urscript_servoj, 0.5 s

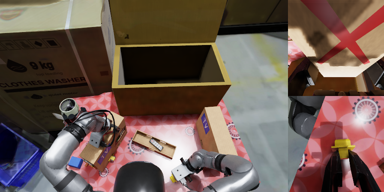R joints -82 -79 119 -15 21 -18 35, 140 -145 25, -26 46 -85, 87 50 1, 16. L joints -135 65 -129 4 56 -53 1, 326 154 158, 33 -17 -93, 47 89 0, 72. Camera 3 0 899, 55 1 -83, 0 -100 0
servoj([-1.4231, -1.3817, 2.0728, -0.2554, 0.3670, -0.3215, 0.6131]) # right
rq_move(205) # right
servoj([-2.3623, 1.1407, -2.2515, 0.0724, 0.9704, -0.9179, 0.0242]) # left
rq_move(25) # left

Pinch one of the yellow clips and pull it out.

servoj([-1.4177, -1.3840, 2.0822, -0.2540, 0.3673, -0.3214, 0.6116]) # right
rq_move(255) # right
rq_move(156) # left
